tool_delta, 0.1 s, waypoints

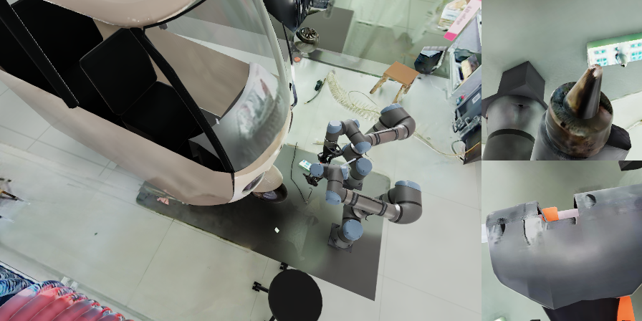R 566 1418 803, 9 97 -24, -94 0 -34, 48. L 542 1426 729, 43 83 36, -64 1 77, 87. Camera 1934, 0 87 50, 100 0 0

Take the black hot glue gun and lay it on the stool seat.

R500500500500500500460 L500500502500501501461
